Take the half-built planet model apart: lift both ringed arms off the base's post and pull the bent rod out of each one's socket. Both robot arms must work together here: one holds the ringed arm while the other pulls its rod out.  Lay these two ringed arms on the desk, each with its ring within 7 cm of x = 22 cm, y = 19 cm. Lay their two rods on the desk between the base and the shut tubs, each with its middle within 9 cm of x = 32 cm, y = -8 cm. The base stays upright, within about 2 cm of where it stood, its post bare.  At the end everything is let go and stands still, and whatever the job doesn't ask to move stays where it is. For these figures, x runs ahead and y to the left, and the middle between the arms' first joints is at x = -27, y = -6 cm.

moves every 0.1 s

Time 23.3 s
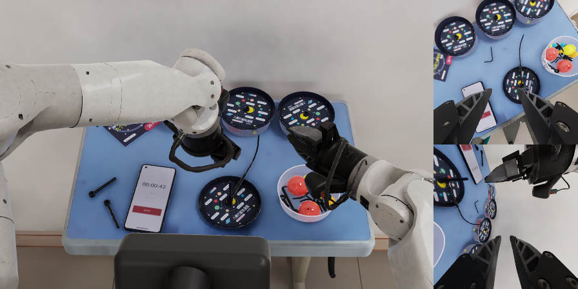C552 R535705414436522574483403515019e581700288 L496720407512597520585500447048e431625355

R524502492508495499500 L520500501501497500500
R525498489511491499500 L523501501501496500500e521499503
R526502493508494499500 L523501498500498499500
R521501494506496500500e521484499 L513500501501497500500
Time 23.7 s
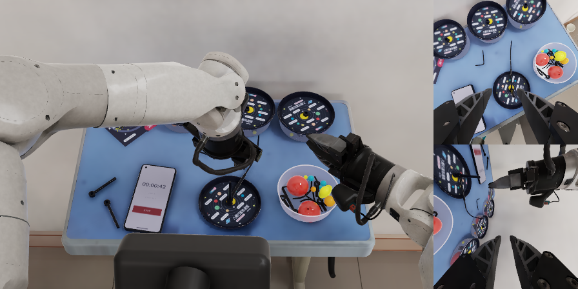C552 R543704410429513569481402500019e585698286 L504720407512597521587500450048e438625356

R518500493507495500500e524481500 L511500502
R517504494506495498500 L512501499
R511503495504496499500 L509501501500498499500
R510500497504497499500e515485503 L508501500
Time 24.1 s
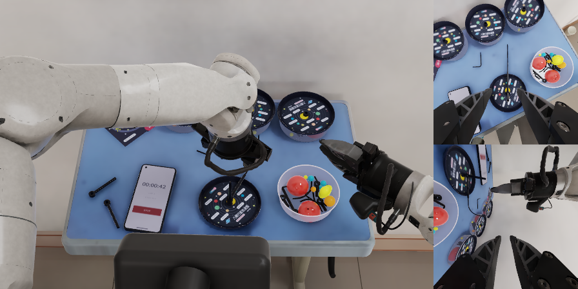C552 R548704407425508565481402490019e591692286 L508720407511597522588501452048e441626356

R507499498503498500500e517483503 L506501500
R506501498501498499500 L504500500
R505501498502498500500 L503500501
R507500498503498499500 L502500500
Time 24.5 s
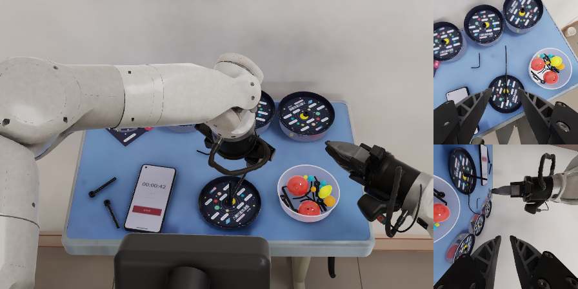C552 R550704406423507563480403486019e595688287 L509720407511597522588500453048e442626356

R507500498502498499500e511487503 L502500500
R507499498502499500500e512485503 L503500500
R504500499 L503500500
hold
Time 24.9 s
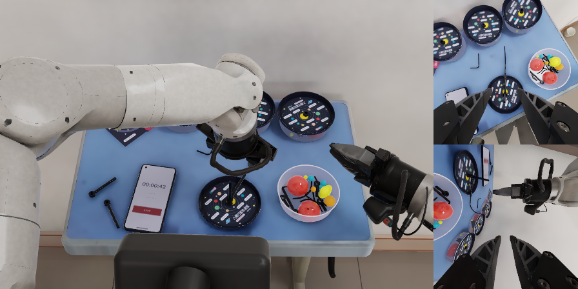C552 R552705406422506562480403484019e598685288 L510720407512597522588500453048e442626356

hold
hold
L500506501500499500472
L501512502500500500472
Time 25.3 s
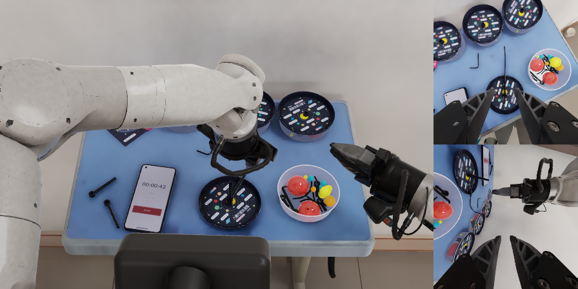C552 R552704406422506562480403484019e598685288 L510722407512597522588500453030e443627356

L501524505500500500483
L501531507
L500523505
L501519505
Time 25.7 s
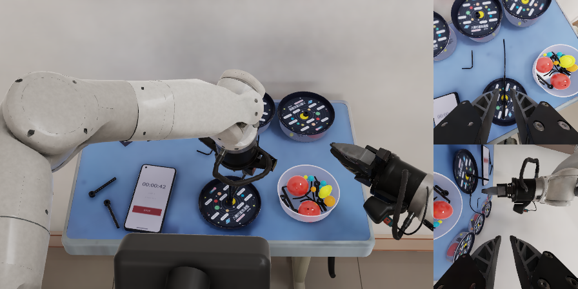C552 R552704406422506562480403484019e598685288 L511731409512597522588500453020e446634357

L502520506
L501522504
L500514504e502514501
L500511504e501512500
